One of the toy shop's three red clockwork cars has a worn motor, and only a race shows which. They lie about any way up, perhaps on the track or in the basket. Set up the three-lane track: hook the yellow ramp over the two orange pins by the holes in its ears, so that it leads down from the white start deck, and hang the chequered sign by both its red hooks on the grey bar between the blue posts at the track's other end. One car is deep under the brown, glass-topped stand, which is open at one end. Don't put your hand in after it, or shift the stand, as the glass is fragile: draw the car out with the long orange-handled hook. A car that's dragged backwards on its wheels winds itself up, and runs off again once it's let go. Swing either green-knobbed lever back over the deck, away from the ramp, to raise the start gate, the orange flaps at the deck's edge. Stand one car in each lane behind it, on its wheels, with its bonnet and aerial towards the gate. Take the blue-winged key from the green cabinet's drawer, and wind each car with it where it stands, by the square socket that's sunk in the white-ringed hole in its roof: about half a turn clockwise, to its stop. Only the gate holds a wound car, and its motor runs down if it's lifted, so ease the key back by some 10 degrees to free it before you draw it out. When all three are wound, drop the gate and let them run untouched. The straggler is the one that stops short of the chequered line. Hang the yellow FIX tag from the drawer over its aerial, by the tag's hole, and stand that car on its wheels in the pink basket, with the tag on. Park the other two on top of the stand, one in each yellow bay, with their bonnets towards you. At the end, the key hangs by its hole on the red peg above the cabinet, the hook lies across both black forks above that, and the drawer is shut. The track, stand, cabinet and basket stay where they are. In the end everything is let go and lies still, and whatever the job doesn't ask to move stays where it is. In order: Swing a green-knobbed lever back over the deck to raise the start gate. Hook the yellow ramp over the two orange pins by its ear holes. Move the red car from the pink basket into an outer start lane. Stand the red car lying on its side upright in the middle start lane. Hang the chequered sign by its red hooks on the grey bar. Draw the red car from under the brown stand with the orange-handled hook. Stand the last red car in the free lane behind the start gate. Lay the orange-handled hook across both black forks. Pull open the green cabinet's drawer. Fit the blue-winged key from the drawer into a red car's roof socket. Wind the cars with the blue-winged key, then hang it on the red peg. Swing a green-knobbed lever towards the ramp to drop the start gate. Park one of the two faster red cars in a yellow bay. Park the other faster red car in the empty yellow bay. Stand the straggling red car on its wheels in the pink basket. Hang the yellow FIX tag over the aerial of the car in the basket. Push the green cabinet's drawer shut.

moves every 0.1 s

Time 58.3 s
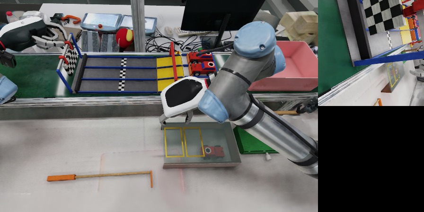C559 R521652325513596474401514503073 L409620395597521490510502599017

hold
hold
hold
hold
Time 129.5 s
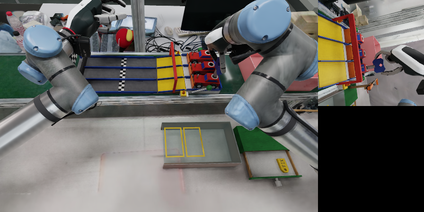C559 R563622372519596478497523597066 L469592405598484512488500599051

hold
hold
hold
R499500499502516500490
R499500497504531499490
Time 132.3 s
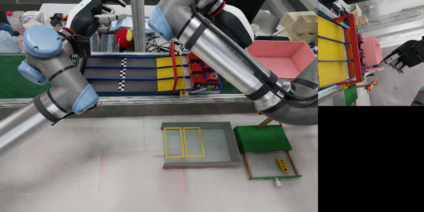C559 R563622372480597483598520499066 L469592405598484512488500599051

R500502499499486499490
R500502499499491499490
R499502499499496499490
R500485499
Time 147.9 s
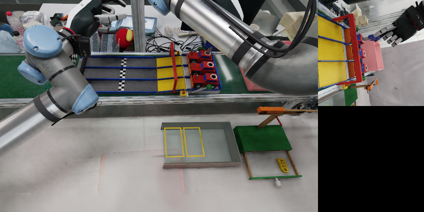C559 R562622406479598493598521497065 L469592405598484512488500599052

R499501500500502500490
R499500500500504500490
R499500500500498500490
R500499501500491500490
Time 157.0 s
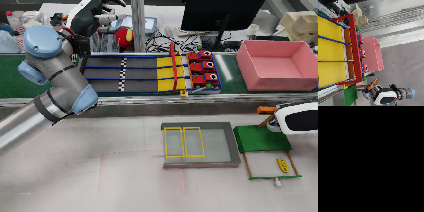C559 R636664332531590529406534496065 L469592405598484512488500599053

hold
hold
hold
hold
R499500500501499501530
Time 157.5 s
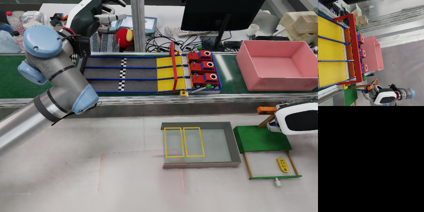C559 R636665332531590529406534495065 L469592405598484512488500599053

R499500500501500501530
R500500500500500500523
R500501500500500500507
hold
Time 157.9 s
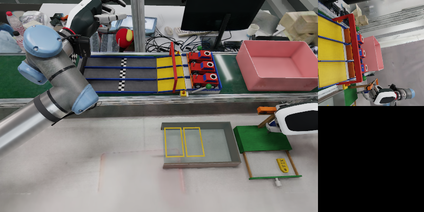C559 R636665332531590530406534495078 L469592405598484512488500599053

hold
hold
hold
hold
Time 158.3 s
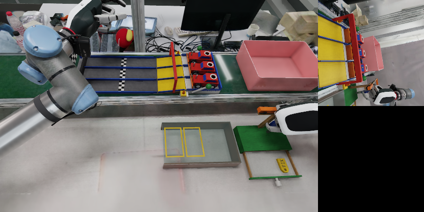C559 R636665332531590530406533495078 L469592405598484512488500599053

hold
hold
hold
hold
hold
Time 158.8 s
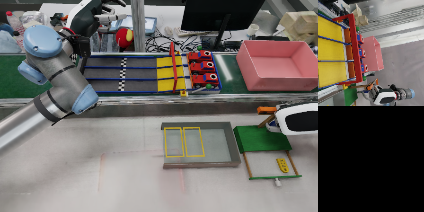C559 R636665332530590530406533495078 L469592405598484512488500599053

R501497496
R501494493
R501489485
R502487482
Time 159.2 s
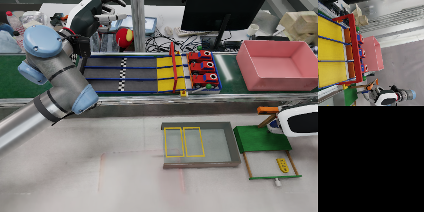C559 R636662329530590530406533495078 L469592405598484512488500599053

R485477487499502501500
R467469496499503503500
R447464509500505506500
R440467516502505508500
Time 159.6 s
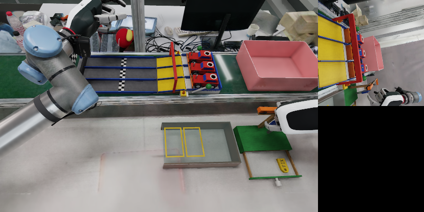C559 R623652329527592528404529499078 L469592405598484512488500599053

R434469520505505511489
R433470519508505513489
R434472522512506516486
R435472524516507518492
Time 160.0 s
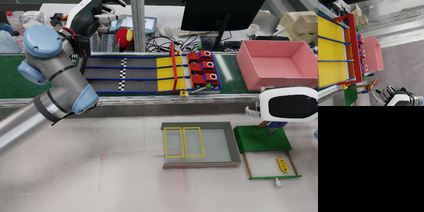C559 R599641337513592538401511508065 L469592405598484512488500599053

R436477530517507521491
R436481533516507522493
R435485534511507523490
R434485531507508523492
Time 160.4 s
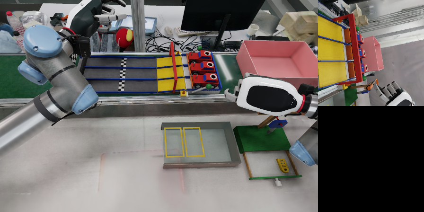C559 R575634348493584554403480517046 L469592405598484512488500599053

R437487528502510528500
R441488526499513531500
R462508519498509522500
R481527514499504509500
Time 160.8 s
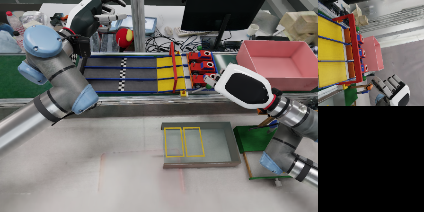C559 R556633357474579556417452529043 L469592405598484512488500599053

R494535512
R494527513
R496513508
R499505503
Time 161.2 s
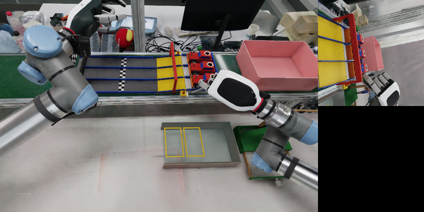C559 R555642361474579556417452529043 L469592405598484512488500599053

hold
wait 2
R497496500499500499500
R493493500498499497500
R491490500498499496500
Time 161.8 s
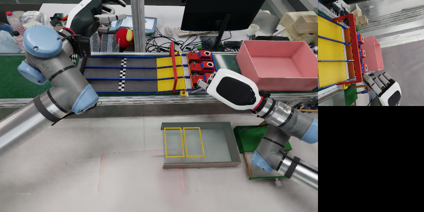C559 R553640361475580554416454529043 L469592405598484512488500599053

R491490501498499495500
R490489500497499495500
R489489500496499493500
R484488500494499490500
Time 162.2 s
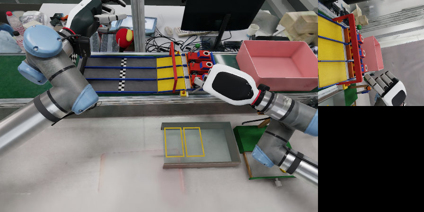C559 R550637361480583551413461530043 L469592405598484512488500599053

R478487500493499487500
R473489500492498486500
R472493500492498486500
R472498500492499486495
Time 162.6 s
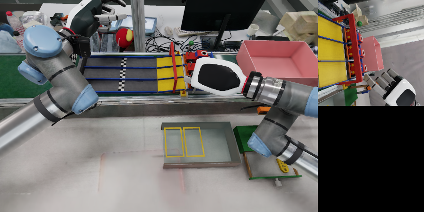C559 R541634360494590543407479531043 L469592405598484512488500599053

R472500500492499486495
R482500500495500491500
R492499500498500496500
hold
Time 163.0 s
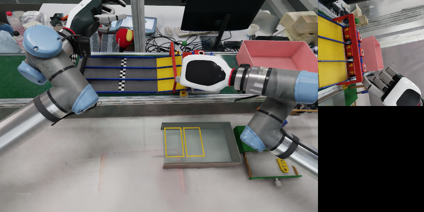C559 R534634360505593536405493532038 L469592405598484512488500599053

hold
hold
hold
hold
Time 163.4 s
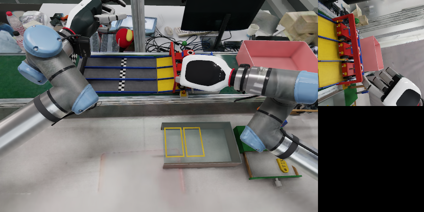C559 R534634360506593536405493532038 L469592405598484512488500599053

hold
hold
R500486497
R501471494
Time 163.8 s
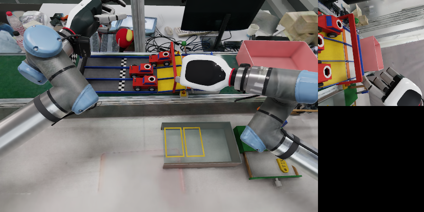C559 R534632359506593536405494531038 L469592405598484512488500599053

R500457495497504500511
R498454498494509501511
R497455504489519502517
R499458509485526502517
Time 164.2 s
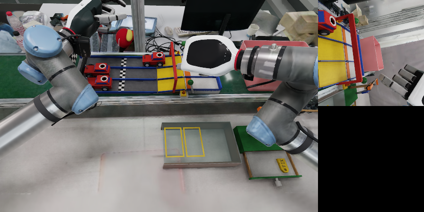C559 R534616359510596525411497546044 L469592405598484512488500599053

R499474508489519501511
R499488504496508500506
R500499501500500500505
R500500500500500500505
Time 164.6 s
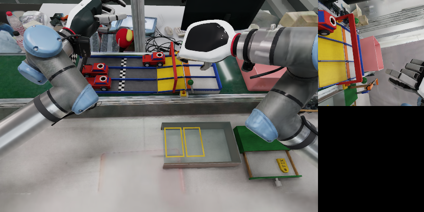C559 R533612360512598517418500557048 L469592405598484512488500599053

R500500500500500500505
R500499501500500500505
R500500500500500500505
R500500500500500500505
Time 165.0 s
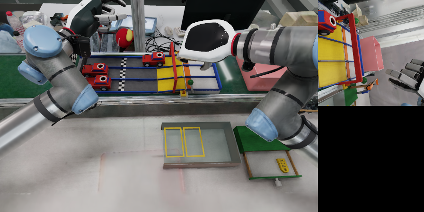C559 R533611361512598517418500557048 L469592405598484512488500599053

R501500501500500500505
R500500500500500500505
R500500499500500500505
R500500501500501500505
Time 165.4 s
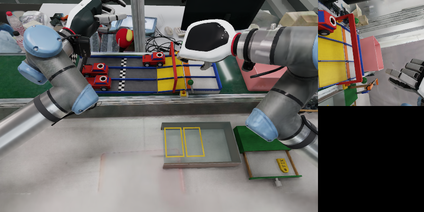C559 R534611361512598518418500557048 L469592405598484512488500599053

R500500499500500500505
R500500500500500500505
R500500500500500500505
R500500500500500500505
R500500500500500500505
R473506502500508501505 L474499495
R446511505499515502505 L448499491
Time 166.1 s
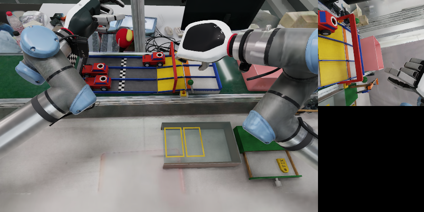C559 R529613361512598517421499561048 L464592404598484512488500599053

R426515505499521503505 L428498487
R428515506499521503505 L428498488
R428516505499521502505 L428498487
R428515506498521502505 L428498488
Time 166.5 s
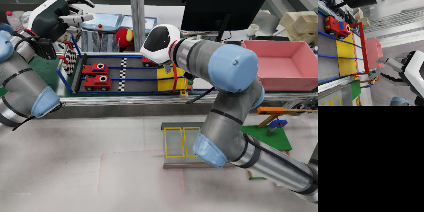C559 R502618363513598512440498580048 L438592399598484512488500599053

R427515506498520502505 L428498488
R428515506499521503505 L428497488
R454509504500513502505 L428497487
R481503501500506501505 L428497487
